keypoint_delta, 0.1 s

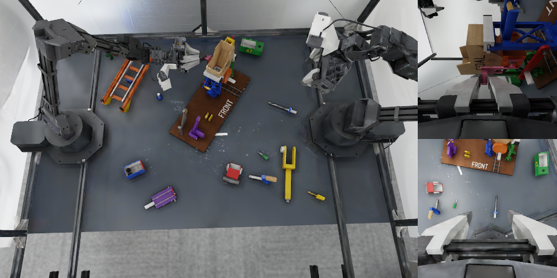R 255 670 397, -46 87 17, 34 0 94, 61. L -30 825 559, 100 2 -2, -2 100 0, 10. Camera 968, -1 95 30, 100 1 0

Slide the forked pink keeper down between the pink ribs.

R500500500499500496502500504 L510497495501485500500506500
